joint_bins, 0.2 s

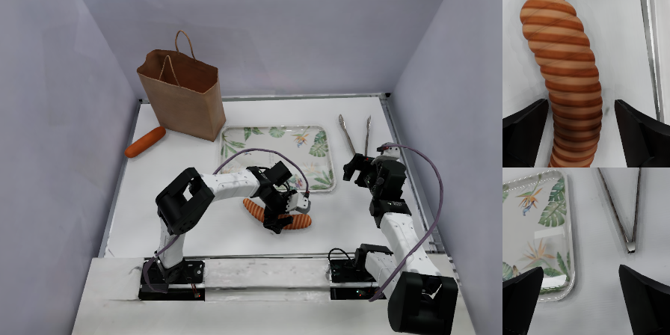R joints -8 51 23 4 -8 11, 306 -316 144, 91 2 -41, -8 -97 -22, 83. L joints -55 112 71 -31 34 40, 162 -56 34, -32 -54 -78, -94 24 22, 74. Camera -162 32 969, 50 1 -87, -1 -100 -2

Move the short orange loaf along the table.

128 128 128 128 128 128 255 128 128 128 128 128 128 228
